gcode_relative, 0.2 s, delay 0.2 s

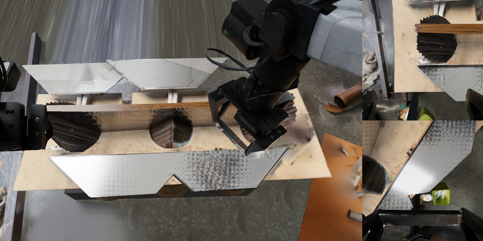R 264 -112 139, -17 20 -97, -80 -60 2, 83. L 259 264 164, 36 1 -93, 3 -100 0, 98. Camera 61 10 563, 48 -5 -88, -3 -100 4

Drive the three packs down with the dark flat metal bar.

T1 G91 G1 X-8.3 Y21.5 Z-1.9 A-2.5 B-2.2 C7.5 S41.8
T2 G91 G1 X0.0 Y0.0 Z0.0 A0.0 B0.0 C0.0 S98.0
